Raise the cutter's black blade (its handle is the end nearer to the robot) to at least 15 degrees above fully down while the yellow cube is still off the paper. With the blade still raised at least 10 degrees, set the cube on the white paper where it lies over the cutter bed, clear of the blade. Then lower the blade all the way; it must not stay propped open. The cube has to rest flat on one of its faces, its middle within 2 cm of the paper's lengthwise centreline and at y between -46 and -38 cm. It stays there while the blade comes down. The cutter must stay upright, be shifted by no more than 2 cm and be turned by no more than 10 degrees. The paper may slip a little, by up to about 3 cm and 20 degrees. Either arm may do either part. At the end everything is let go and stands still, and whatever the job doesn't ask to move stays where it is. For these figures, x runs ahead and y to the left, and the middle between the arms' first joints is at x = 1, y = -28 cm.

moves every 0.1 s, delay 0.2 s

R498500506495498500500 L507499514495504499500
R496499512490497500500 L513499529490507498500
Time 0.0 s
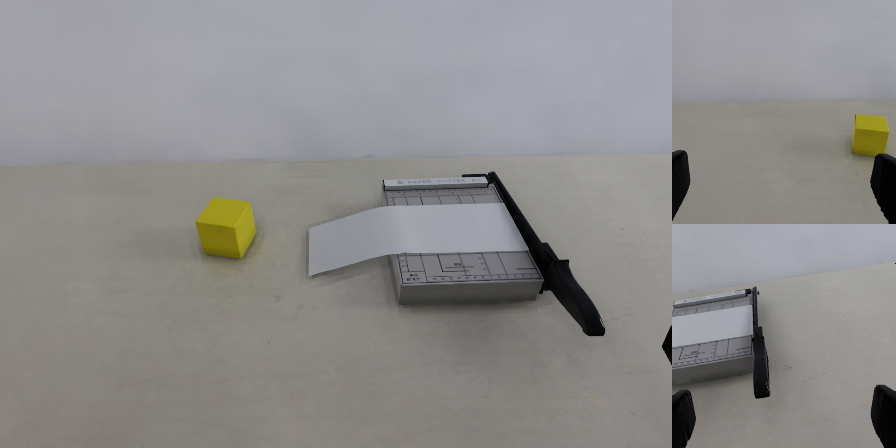C540 R572571299503530595599512493100 L413568304494512599599512505100

R494496520486496499492 L523498548487511498500
R493492527486495498493 L531496560487512497500
R492494531484494497484 L537502566488511497500
R491496534483494497487 L539509568488509497500
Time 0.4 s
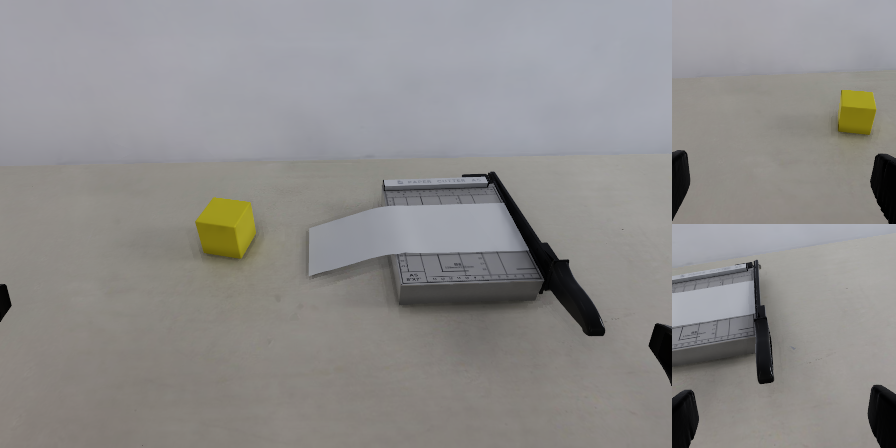C540 R570574302500544590599512494095 L418572312502529596599510494100

R491500535482494496481 L540516567489506498500
R491503535482495496487 L541521565490505499500
R492510533481495496481 L541527562491504500494
R492516531479496496487 L540530561491503499494
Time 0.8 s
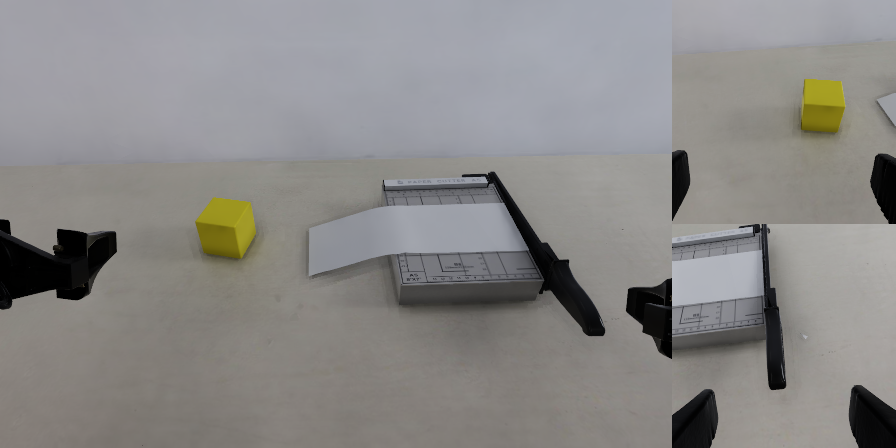C540 R567574313496562578599510498072 L432577333513545588598506482100

R494521526479496495481 L537533557492503500492
R495523523480497495487 L535536554492502500495
R498523517483498495490 L527536543492501500500
R499521513485498495495 L520534533493501501500
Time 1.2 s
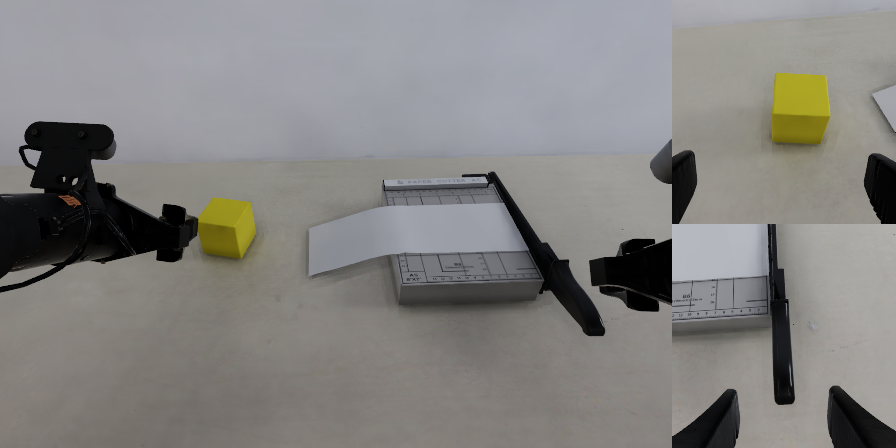C540 R565580323495579561600506500047 L444589352516556581597504477091

R500513508490498496500 L512522518495501501500
R500507504495499498500 L507510508
R500502502 L504502503
L504499502
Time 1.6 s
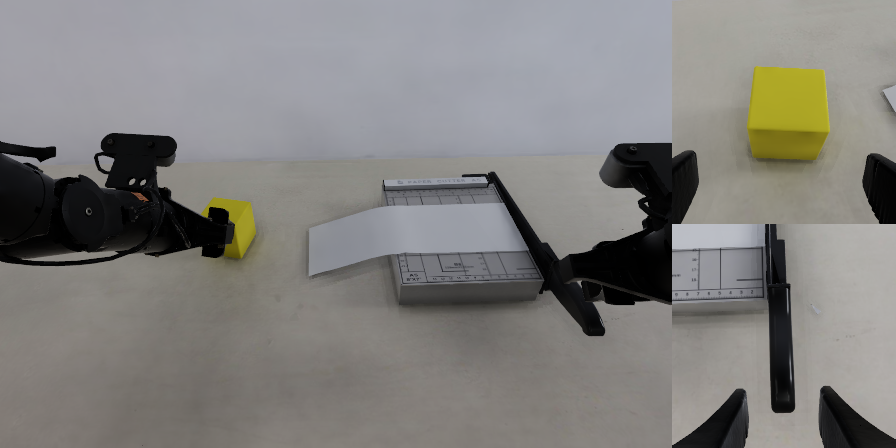C540 R564586327497588548600502501040 L449600361516562577597504476090

L503499502
L503500501
L503500501
L502500500
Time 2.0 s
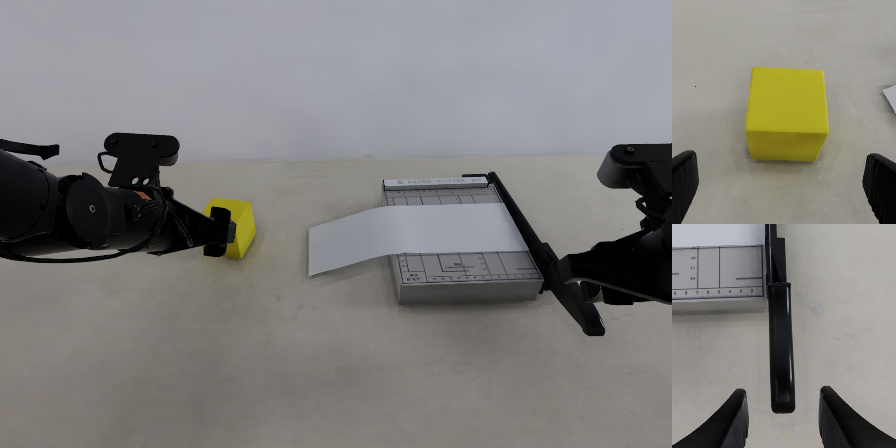C540 R564587327498588547600502501040 L450600362516562576597504476090

hold
hold
hold
R500508503 L503506509501500499500
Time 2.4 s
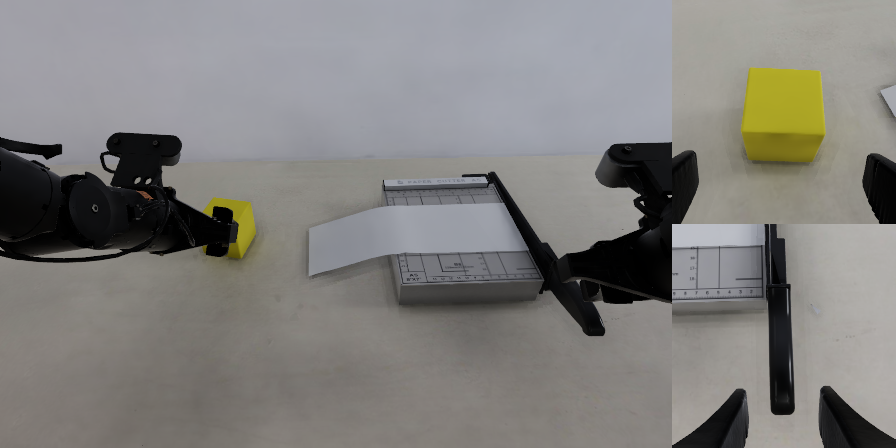C540 R564587327498588547600502502040 L450600362517563576597504476090

R500516506 L505512519
R499522511 L507519528502501499500
R499526512503500500500 L507520534504501500500
R499526511 L507520533504501500500
R499524510 L505519531504501499500
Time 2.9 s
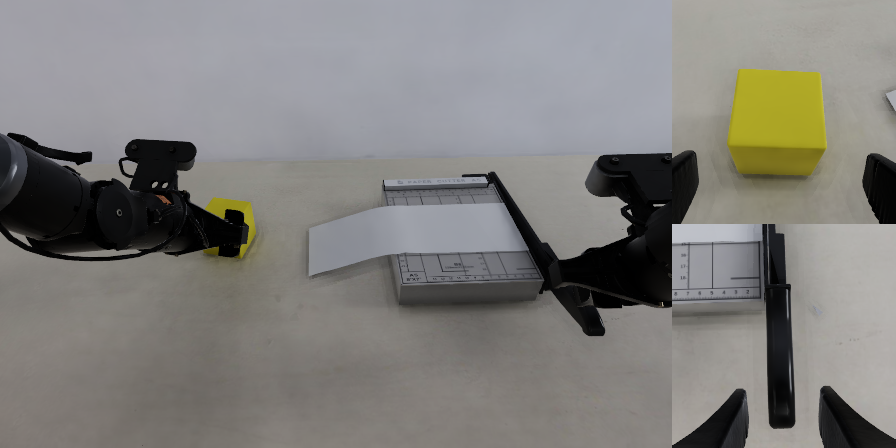C540 R564592329498589546600501501040 L453606367518563576597503475090

R498518509 L502515525504501499500
R498514507 L501511520503500499500
R499509504501500501461 L500504513503500500460
R499505501501499501461 L499499508502500500460
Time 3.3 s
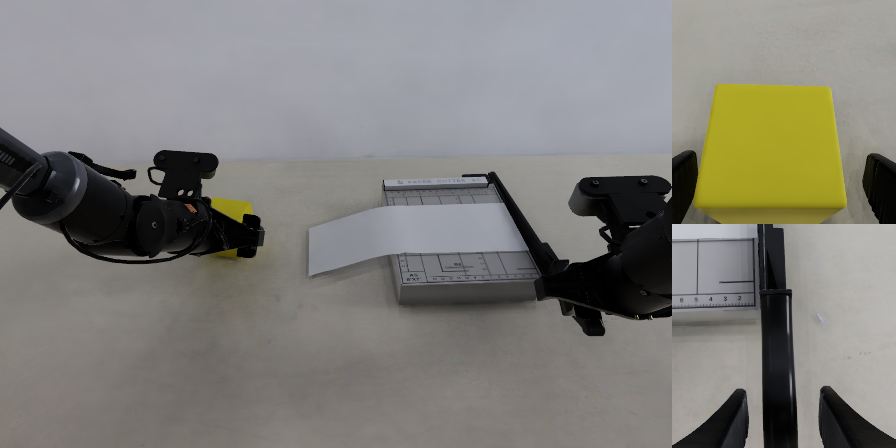C540 R564599333499588547600500501040 L455613376519561577596503473090

R499502500501499500477 L498497504502500499460
R499501500501499500482 L497496503502499499460
R500501499501500500482 L497496503502499499460
R500501499501500500482 L497497503502500500460
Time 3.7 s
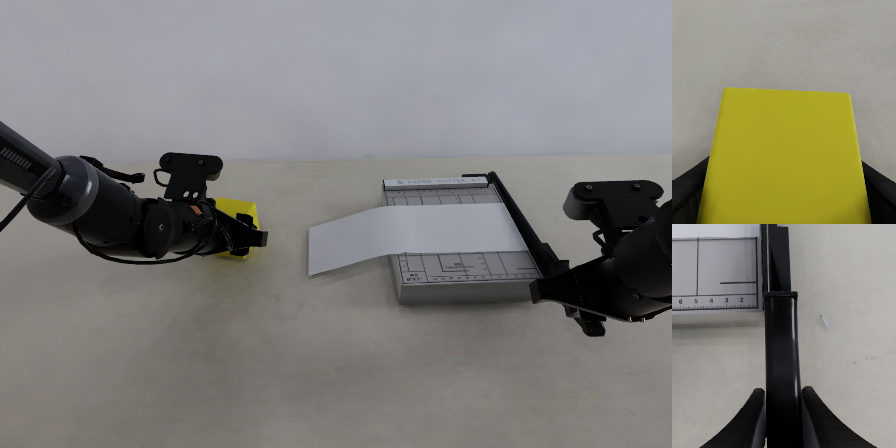C540 R564600334499588547600501502019 L456615378519561577596503473060

R500493500498500501490 L498497503
R500485501495500500490 L498498502
R500473503491500500490 L503486500501501501490
R501462505490500500490 L508475499501503501490
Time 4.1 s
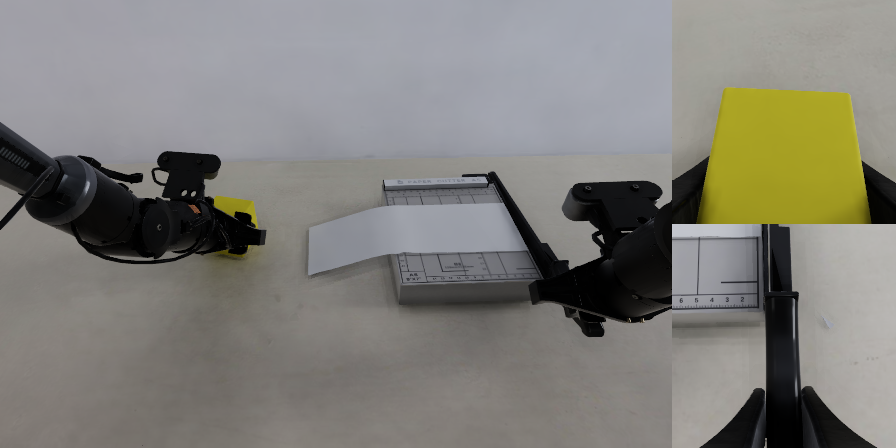C540 R563600333498588547600501502019 L455614378519560578596504473060

R501454507488500500490 L524462498501507502490
R501450509487500500490 L538453498501510502490
R501450512488500500490 L558455496501515501490
R501452515489500500490 L570461493500517501490
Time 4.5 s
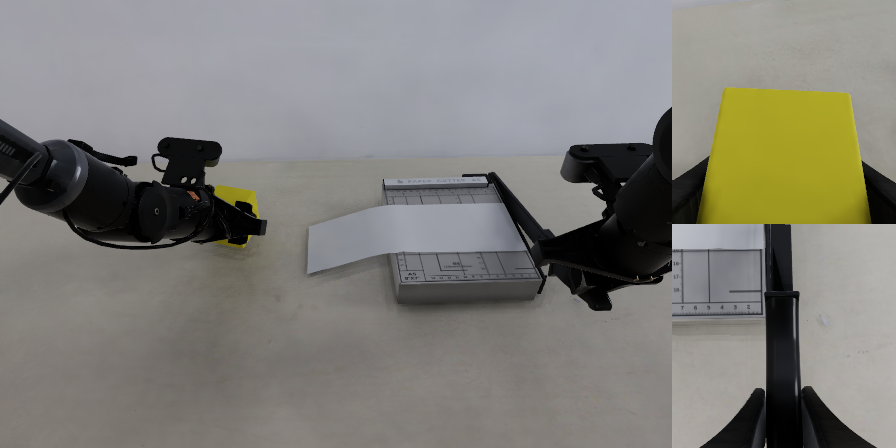C540 R563591335498594533600501502019 L458608379521560577595505470060

R501459514492500500490 L577471491499518500490
R501465513495500500490 L581478490499520501490
R501475510 L581486491498520500490
R501482508 L581494490498520501490
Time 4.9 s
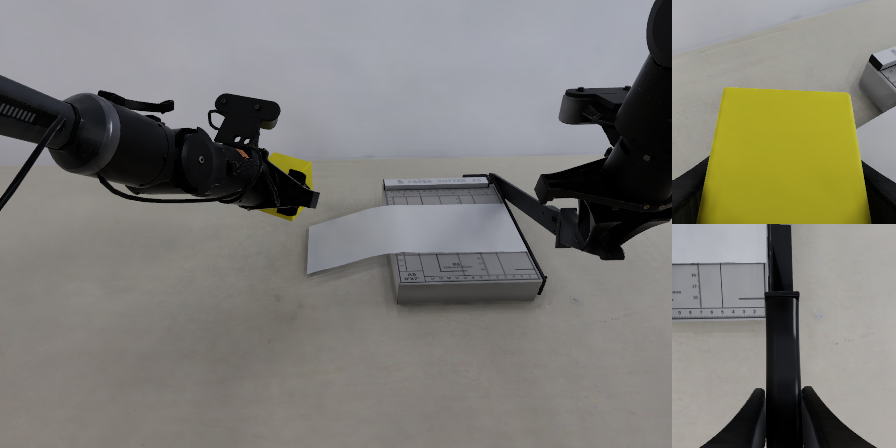C540 R563580338499598518600501501019 L480596379535559573588506453060

R501486507504499500490 L581500488497521500490
R501487506504499500490 L581502488498521499490
R501487506504499500490 L577503488498520498490
R501487506504499500490 L572504488499519498490
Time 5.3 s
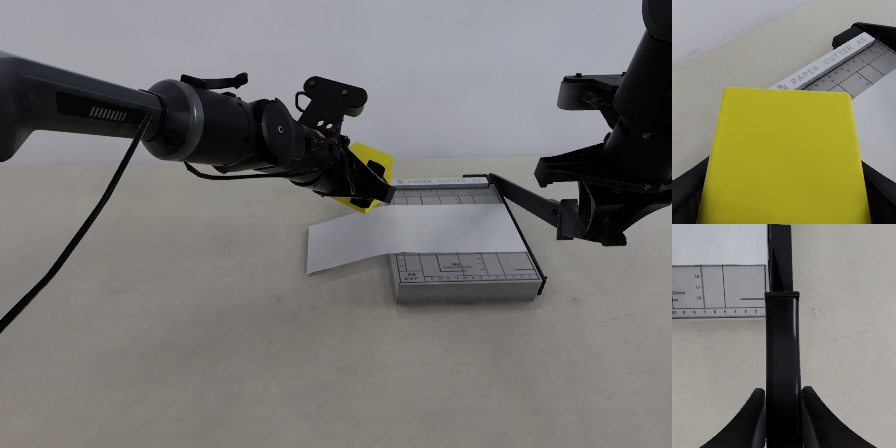C540 R563578339499599515600501501019 L507593378550559563575506435060

R501488506504499500490 L558506489499516498490
R501491504503500500490 L547507490499514499490
R501493503 L528504492499509499490
R500494502 L515500493499505499490
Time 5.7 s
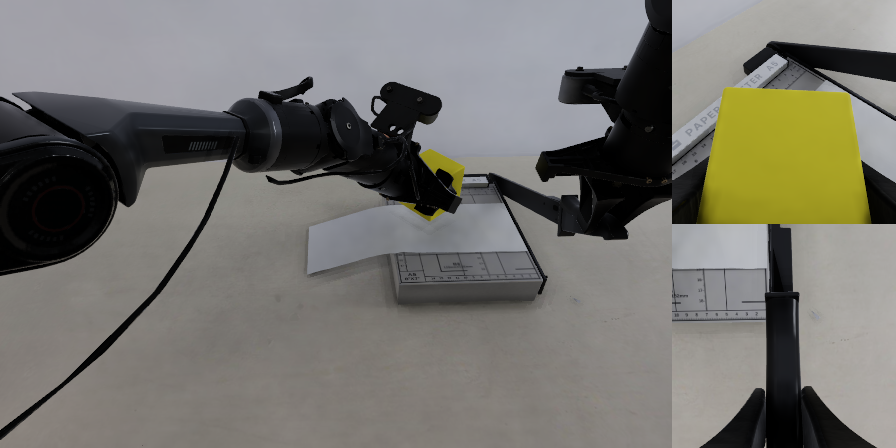C540 R563576340499599515600501502019 L529596376562558553562505422060

R500495501 L507497495
R500497501 L505496496
L505496495
L505496495
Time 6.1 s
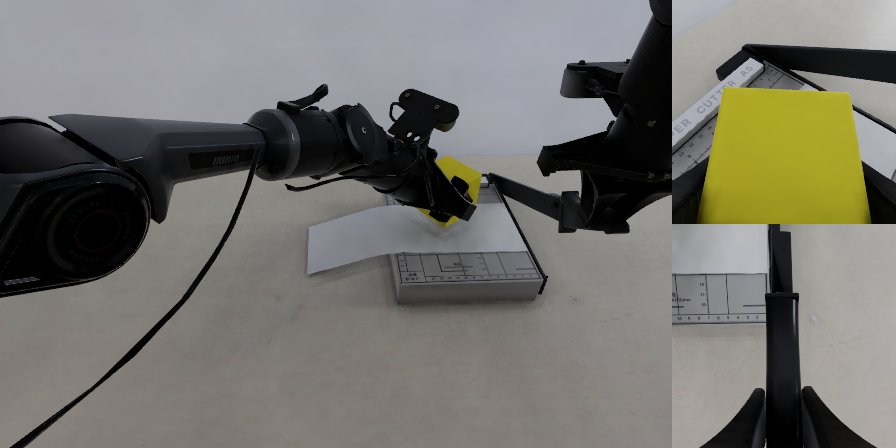C540 R563575341498599517600501502019 L533598375565558550558504419060

L504497496
L504497497
L502498498
L501499499
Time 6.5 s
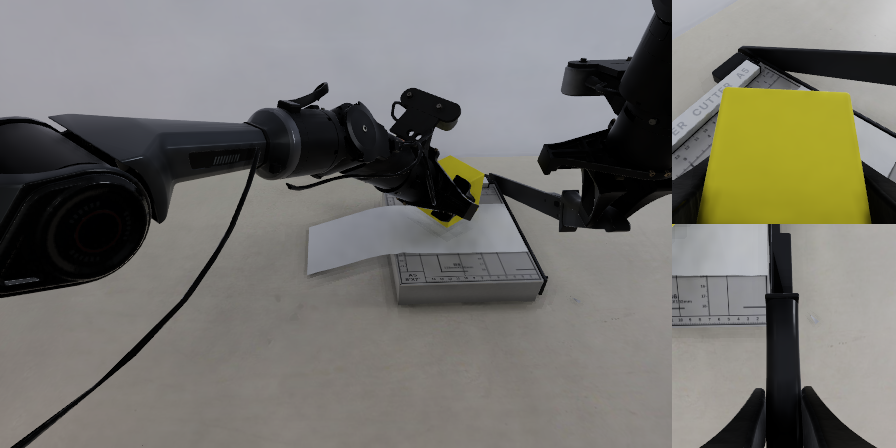C540 R563575341498598517600501502019 L534597375565558549558503418060

hold
hold
hold
L500504499
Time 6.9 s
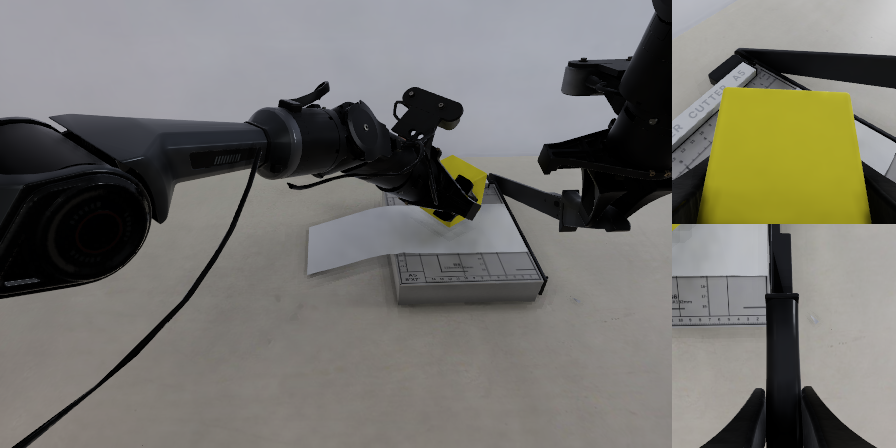C540 R563575341498598517600501502019 L534597374566558548557503418060

L500509498499500501490
L500514498
L500518498
L499520499
L498520500
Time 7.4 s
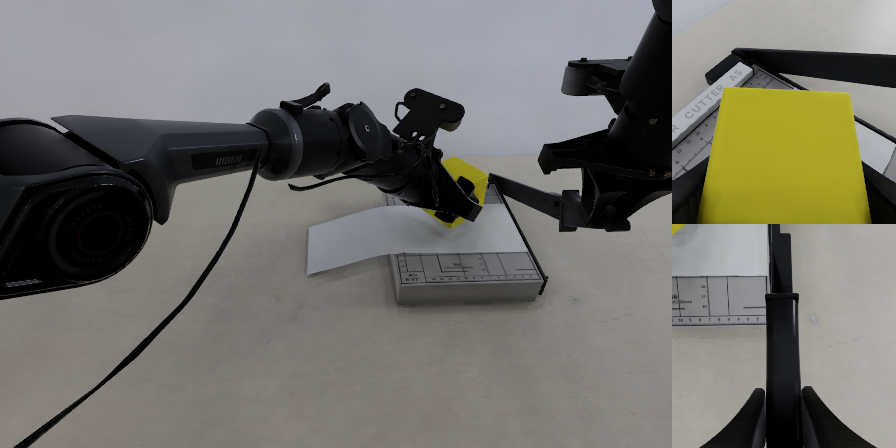C540 R563575341498598517600501502019 L535598374566558548557503418060

L498517501
L498515501
L498512501
L498510501
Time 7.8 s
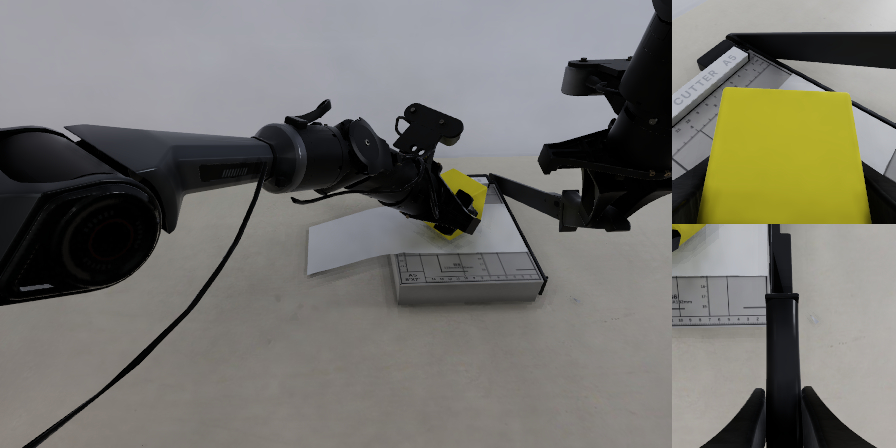C540 R563575341498598517600501502019 L535602373566558547556503417060

L498509501500499502525
L497508500500499502525
L498507500500499501520
L498506501
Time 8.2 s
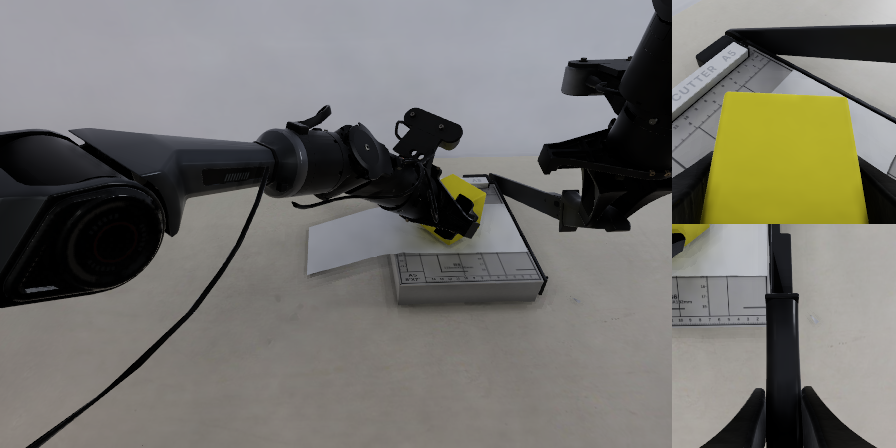C540 R563575341498598517600501502019 L535603373566558547556503417073

L498507500
L497507500
L498506500
L490496493498500502500
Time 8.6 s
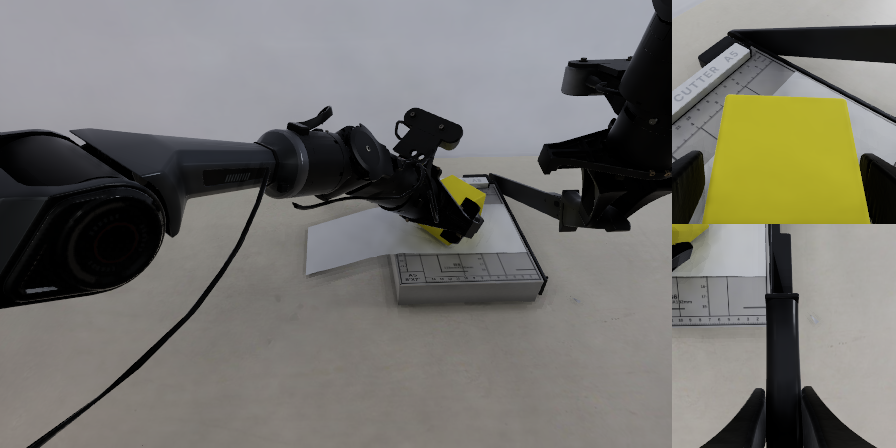C540 R563575341498598517600501502019 L535603374566558548557504418084

L481486486498499503500
R500505497502500500490 L467475477498498504500
R500510494504500500490 L458466472499498504500
R500518490506500500490 L458468474500498504500
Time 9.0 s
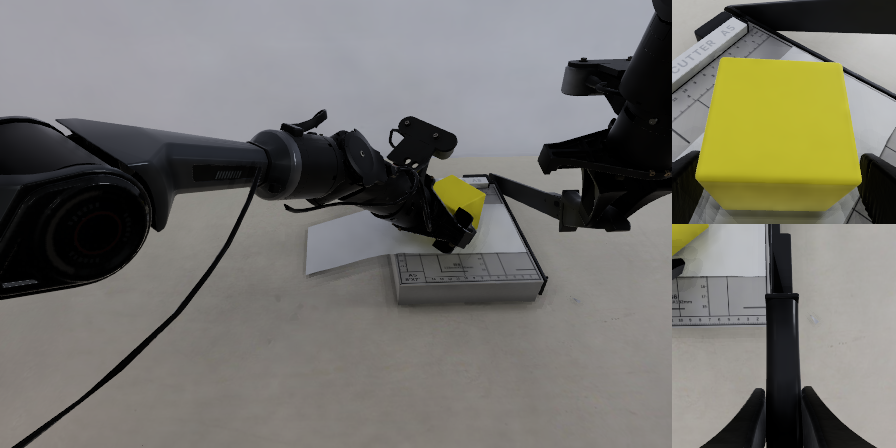C540 R563575341498598518600501501019 L531604369563562546557503418084

R500525486506500500490 L461474478501498503500
R501532483507500500490 L475483488
R501537482508500500490 L487490496
R501541482508500500490 L495493501
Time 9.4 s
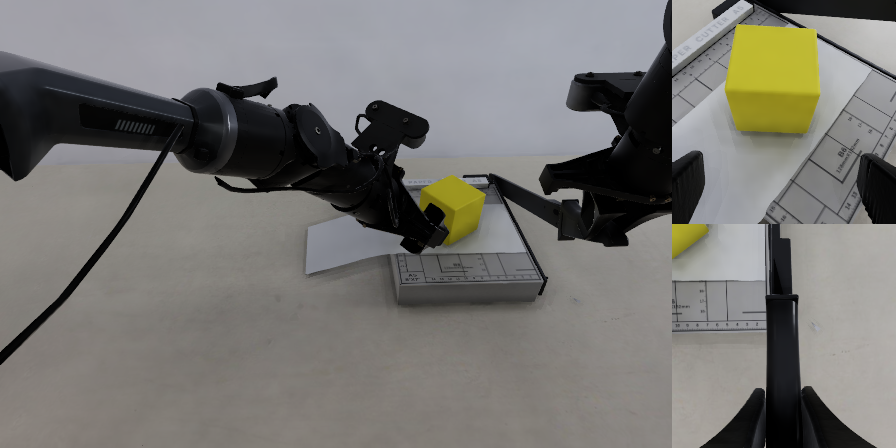C540 R563579339498596528600502502019 L518596360560566546558504419084

R501544483508500500490 L497493502
R501542485506500500490 L497493503
R501541487505500500490 L498492503
R501537488503500500490 L498494502
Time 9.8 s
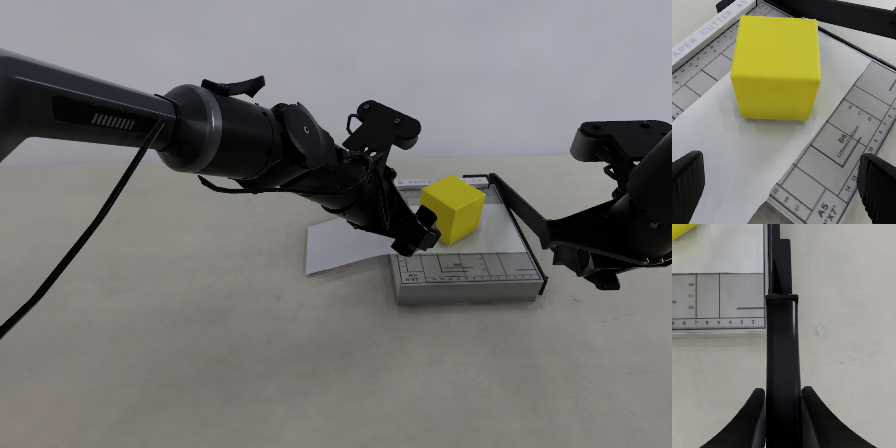C540 R563588335498591541600502502019 L517595359559566546558505419084

R501534488501500500490 L499496501
R501530489499500500490
R501527490498501499490
R501522490496501499490
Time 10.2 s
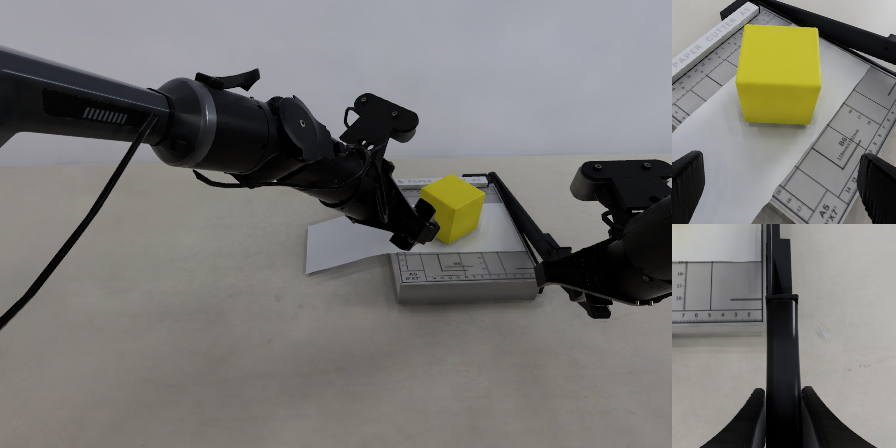C540 R563595334497586551600502502019 L516594359559565547559505419084

R501519489495501500490
R502517488494500499490
R502516488494500499490
R502516488493501499490
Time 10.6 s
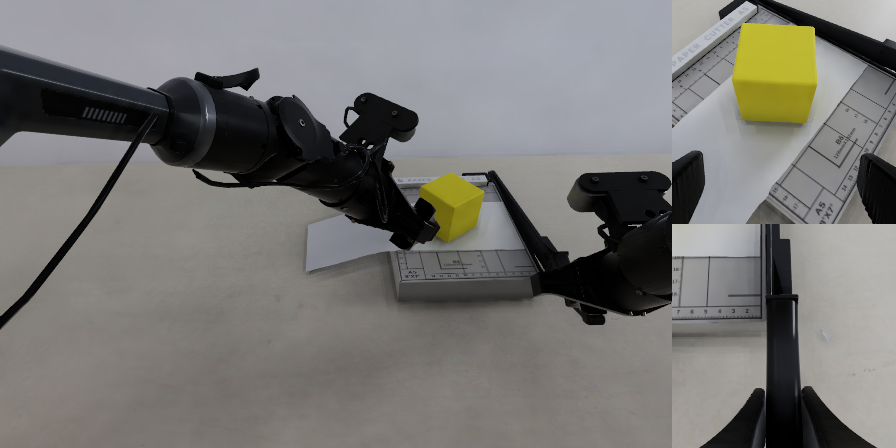C540 R563597335498585553600501502019 L516594359559565547559505419084

R502516488493501499490
R502515489494501500490
R502513489494501499490
R502511490495500499490
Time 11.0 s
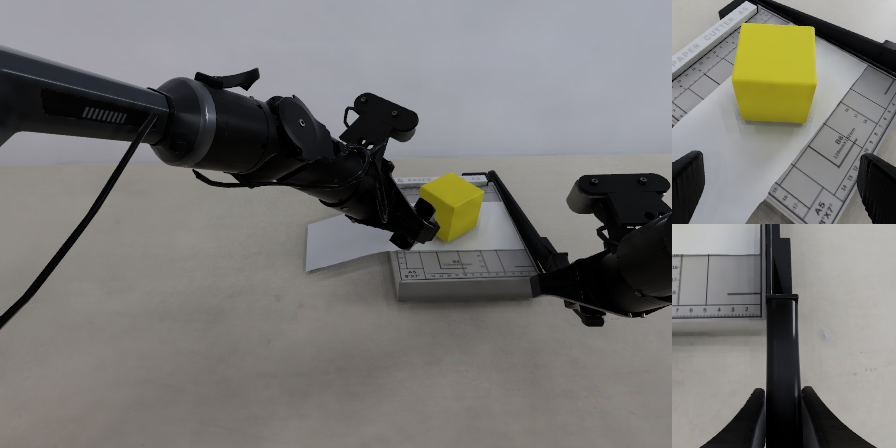C540 R563598335498585553600502502019 L516594359559565547559505419084

R503509490495500499490
R503507491496501499490
R502505492497500499490
R502503495
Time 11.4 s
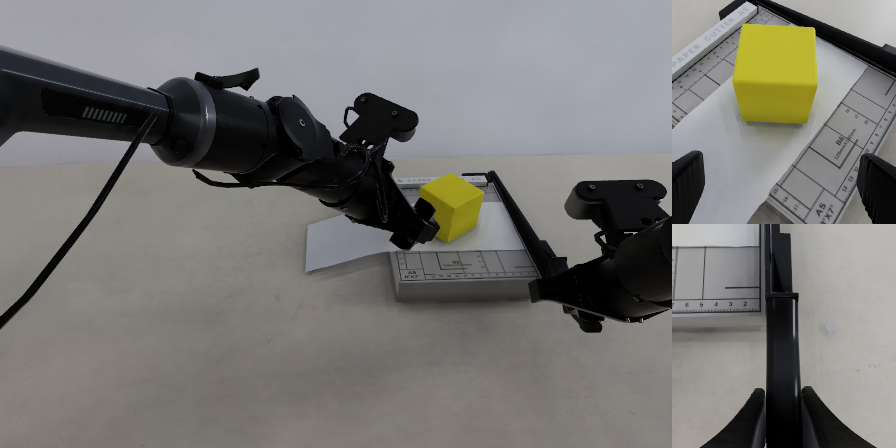C540 R563600334497586552600502502019 L516594359559565547559505419084

R502502496
R501501498
hold
hold
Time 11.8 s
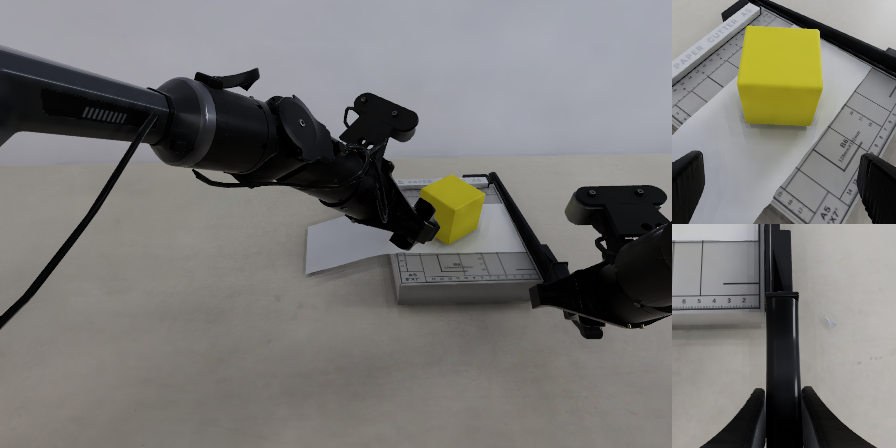C540 R563601333497586551600502502019 L516594359559565547559505419084

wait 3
R501500499499500500521
R501500499499500500521
R501500500500500499516
R498494510504500501500
R496491514506500502500
R495491513506499502500
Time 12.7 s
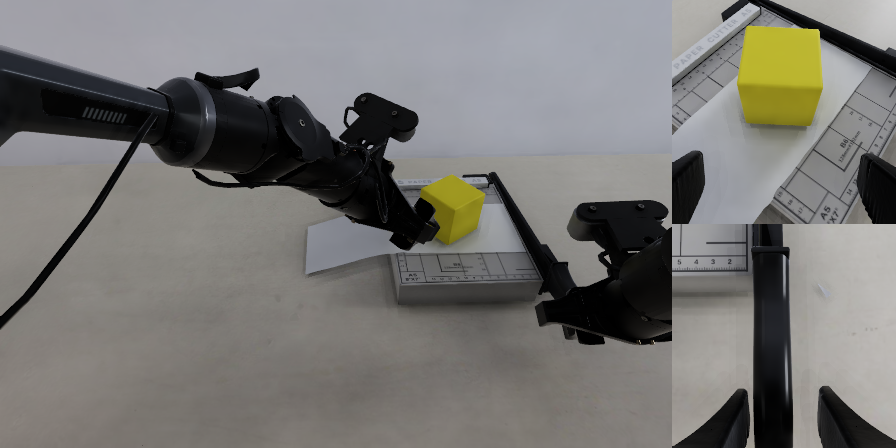C540 R565603329500590544600499502038 L516594359559565547559505419084

R496492511505500502500
R498484501505500501500
R499476491504501500500
R500466478504501499500
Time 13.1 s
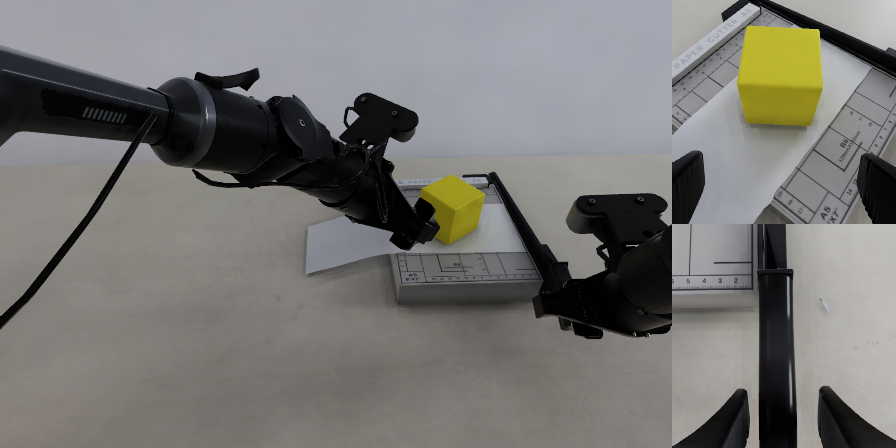C540 R564602331499588548600501502038 L516594359559565547559505419084

R501464464502501498500
R502470460501501498500
R502477460
R502489472
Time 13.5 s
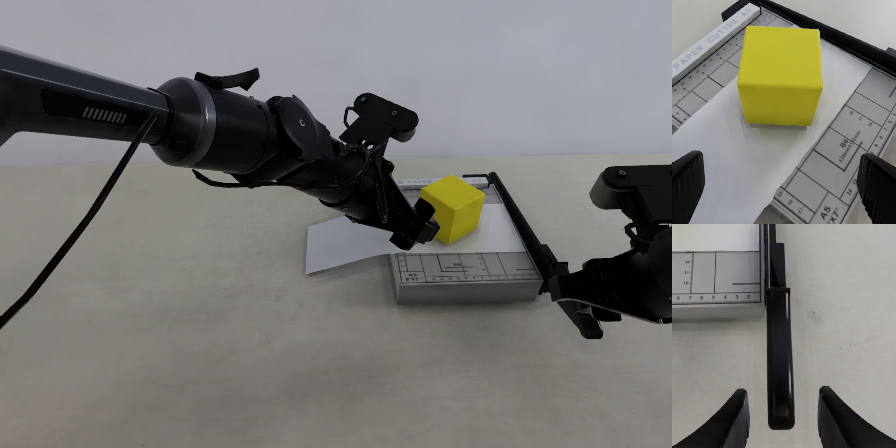C540 R564589326499584555600500501038 L516594359559565547559505419084

R502498483
R501503490
R501503492
R501503493
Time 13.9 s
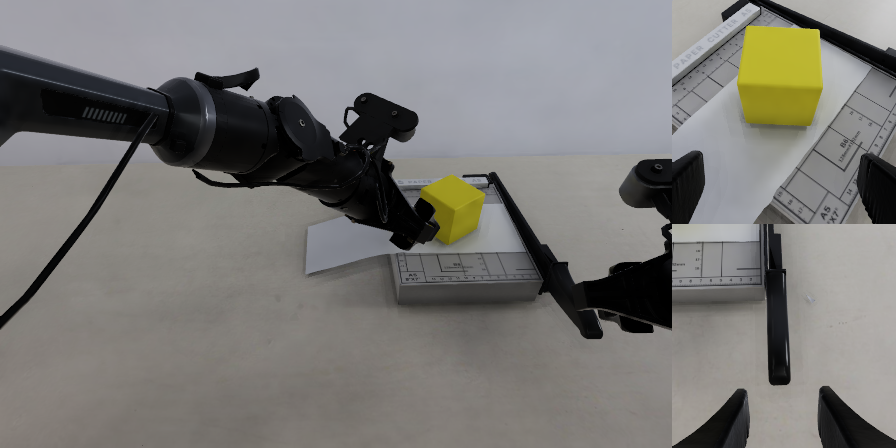C540 R564584320500583555600500500038 L516594359559565547559505419084

R501503493
R501503494
R501502496
hold
